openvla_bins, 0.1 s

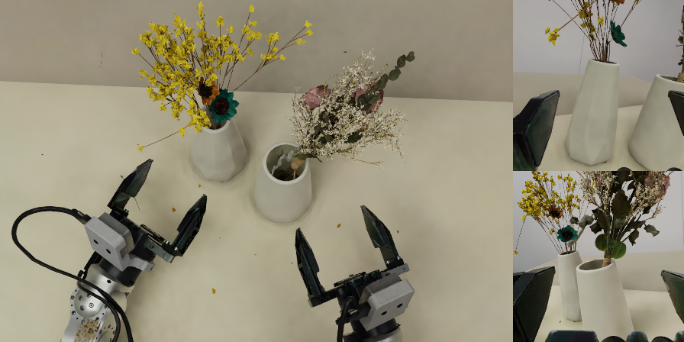R 91 63 804, -35 -93 12, 90 -30 31, 81. L -102 17 847, 53 -85 5, 80 48 -36, 81. Camera 918, 0 -35 -94

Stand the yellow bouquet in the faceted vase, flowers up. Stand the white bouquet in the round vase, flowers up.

128 128 128 128 128 128 255 128 128 128 128 128 128 255
